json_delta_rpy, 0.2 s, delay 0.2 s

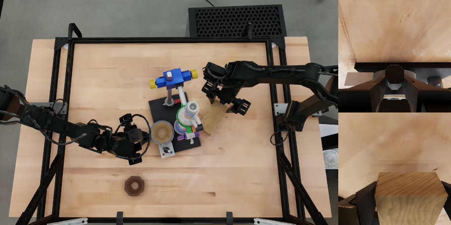R 60 -198 47, -25 11 -96, -55 -83 5, 60. L -61 93 48, 18 -68 -71, 97 25 0, 22. Camera -160 -3 949, 21 1 -98, 0 -100 -1

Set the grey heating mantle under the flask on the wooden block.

{"right": {"position": {"x": 7.9, "y": 3.3, "z": -0.2}, "rotation": {"roll": 0.3, "pitch": -0.2, "yaw": -1.6}, "grip": 0.23}, "left": {"grip": 0.00}}
